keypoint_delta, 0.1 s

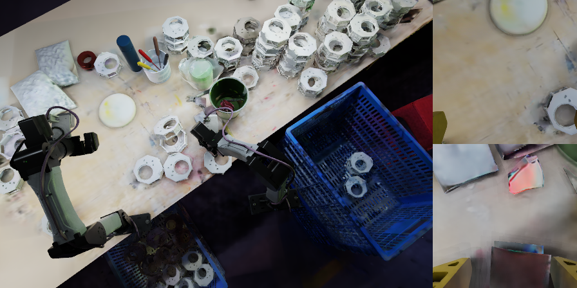R -26 1110 369, -7 86 50, 99 1 11, 58. L -463 831 254, -8 89 46, 99 1 15, 94. Camera 1133, 0 96 28, 100 0 0

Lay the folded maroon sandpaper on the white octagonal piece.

R504508496509503497499501496
